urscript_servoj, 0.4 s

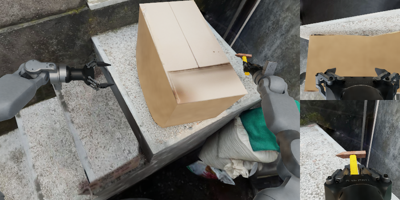R joints -162 -40 106 36 97 -16 -8, 805 -623 299, 86 -13 -50, -14 -99 0, 20. L joints 145 50 -73 -59 72 21 -64, 646 87 397, 16 -96 -24, 99 17 1, 102. Camera 145 -2 1103, 47 -9 -88, -5 -100 7
servoj([-2.8351, -0.7063, 1.8571, 0.6273, 1.6976, -0.2810, -0.1437]) # right
rq_move(205) # right
servoj([2.5250, 0.8777, -1.2661, -1.0211, 1.2621, 0.3683, -1.1257]) # left
rq_move(0) # left

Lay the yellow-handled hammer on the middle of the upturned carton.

servoj([-2.8315, -0.7061, 1.8579, 0.6256, 1.6982, -0.2790, -0.1449]) # right
rq_move(255) # right
rq_move(1) # left
